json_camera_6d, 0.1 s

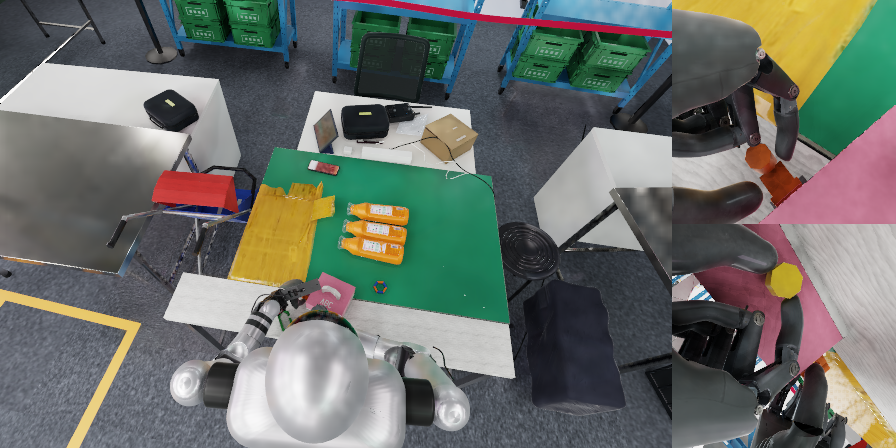R -63 374 1314, 10 5 99, -93 -36 12, 18, tips 20 108 111, 9 128 138, -4 97 79, -24 102 82, -45 98 76. L -126 293 1356, 49 50 72, -21 86 -46, 21, tips 3 -106 115, -4 -127 140, -11 -95 78, -31 -98 78, -52 -94 71. Camera 1341, 3 -54 -84
{"right": {"position": [-0.063, 0.374, 1.314], "rotation": [-0.363, 0.932, -0.009, -0.926, -0.359, 0.116], "gripper": 0.018, "thumb": [0.020, 0.108, 0.111], "index": [0.009, 0.128, 0.138], "middle": [-0.004, 0.097, 0.079], "ring": [-0.024, 0.102, 0.082], "little": [-0.045, 0.098, 0.076]}, "left": {"position": [-0.126, 0.293, 1.356], "rotation": [0.847, -0.070, -0.527, -0.213, 0.864, -0.457], "gripper": 0.021, "thumb": [0.003, -0.106, 0.115], "index": [-0.004, -0.127, 0.140], "middle": [-0.011, -0.095, 0.078], "ring": [-0.031, -0.098, 0.078], "little": [-0.052, -0.094, 0.071]}}

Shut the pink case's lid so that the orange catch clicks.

{"right": {"position": [-0.060, 0.383, 1.318], "rotation": [-0.354, 0.935, -0.021, -0.928, -0.349, 0.131], "gripper": 0.012, "thumb": [0.020, 0.108, 0.112], "index": [0.009, 0.127, 0.137], "middle": [-0.004, 0.097, 0.079], "ring": [-0.024, 0.102, 0.082], "little": [-0.045, 0.098, 0.076]}, "left": {"position": [-0.126, 0.293, 1.356], "rotation": [0.850, -0.068, -0.523, -0.211, 0.865, -0.456], "gripper": 0.026, "thumb": [0.004, -0.107, 0.115], "index": [-0.004, -0.126, 0.140], "middle": [-0.011, -0.095, 0.078], "ring": [-0.031, -0.098, 0.078], "little": [-0.052, -0.094, 0.071]}}
